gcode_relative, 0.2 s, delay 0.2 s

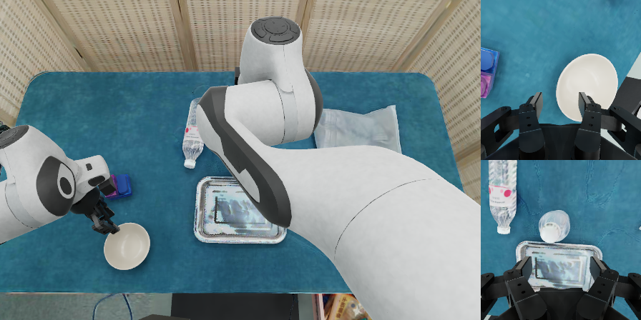R 539 25 219, -4 7 -100, 13 -99 -8, 72. L 325 360 93, -25 -22 -94, -73 -60 33, 46. Camera 226 14 867, 36 4 -93, 11 -99 0

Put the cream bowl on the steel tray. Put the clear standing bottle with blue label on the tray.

T1 G91 G1 X-0.1 Y0.3 Z-8.1 A-0.2 B-0.2 C0.1 S71.9
T2 G91 G1 X0.0 Y-0.3 Z0.5 A-0.1 B0.0 C-0.2 S45.6
